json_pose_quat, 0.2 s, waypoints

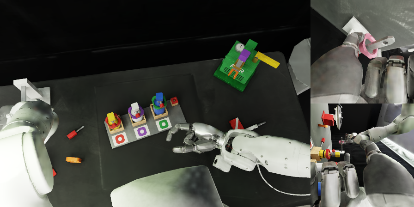R 322 -59 173, -25 97 1, -79 -20 58, 38, tips -54 -71 200, -51 -117 200, -27 -76 100, -7 -79 93, 14 -82 84. L 510 401 123, 17 1 -99, -1 100 0, 43, tips -50 70 197, -49 124 198, -26 77 98, -6 78 94, 16 80 88. Camera 170 25 1028, 32 -6 -94, -18 -98 0
{"right": {"position": [0.322, -0.059, 0.173], "rotation": [0.245, -0.397, 0.581, 0.667], "gripper": 0.038, "thumb": [-0.054, -0.071, 0.200], "index": [-0.051, -0.117, 0.200], "middle": [-0.027, -0.076, 0.100], "ring": [-0.007, -0.079, 0.093], "little": [0.014, -0.082, 0.084]}, "left": {"position": [0.510, 0.401, 0.123], "rotation": [0.087, -0.003, 0.996, 0.003], "gripper": 0.043, "thumb": [-0.050, 0.070, 0.197], "index": [-0.049, 0.124, 0.198], "middle": [-0.026, 0.077, 0.098], "ring": [-0.006, 0.078, 0.094], "little": [0.016, 0.080, 0.088]}}

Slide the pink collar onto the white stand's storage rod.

{"right": {"rotation": [0.244, -0.397, 0.582, 0.667], "gripper": 0.040, "index": [-0.051, -0.117, 0.199], "little": [0.014, -0.082, 0.085]}, "left": {"position": [0.516, 0.402, 0.122], "rotation": [0.087, -0.005, 0.996, 0.005], "gripper": 0.000, "middle": [-0.026, 0.077, 0.099]}}
